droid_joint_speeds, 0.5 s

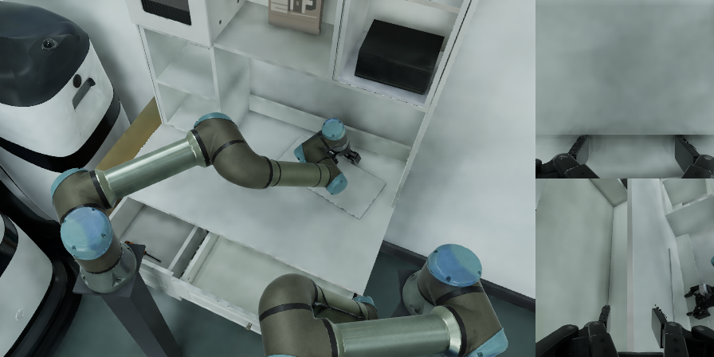R joints 195 -11 139 -219 -152 198, 25 -155 63, 85 23 -47, 51 -17 84, 45. L joints 34 -2 37 -150 -80 -21, 672 -241 3, 37 -23 -90, 53 85 0, 88. Camera -522 -57 1482, 58 6 -81, 10 -99 0

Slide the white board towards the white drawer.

[0.00, 0.00, 0.00, 0.00, 0.00, 0.00, 0.47, -0.02, -0.11, 0.27, -0.15, 0.02, -0.04, 0.00]
